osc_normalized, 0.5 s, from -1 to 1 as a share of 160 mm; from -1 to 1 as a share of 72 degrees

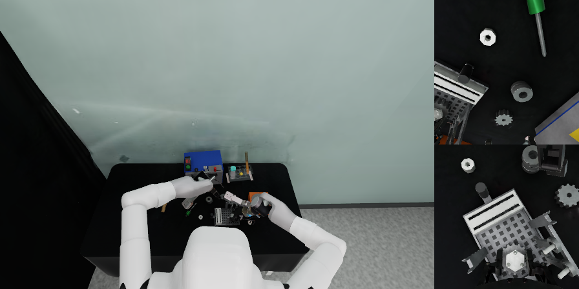R 441 -88 38, 22 45 -86, 90 -43 0, 34. L 543 14 103, 26 -30 -92, 76 65 0, 54. Camera -103 12 1194, 69 0 -73, 3 -100 2

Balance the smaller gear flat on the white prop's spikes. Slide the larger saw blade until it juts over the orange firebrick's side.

[-0.022, -0.244, 0.431, -0.024, 0.035, -0.167, 0.31, 0.120, -0.198, -0.280, 0.033, 0.030, 0.129, -0.55]
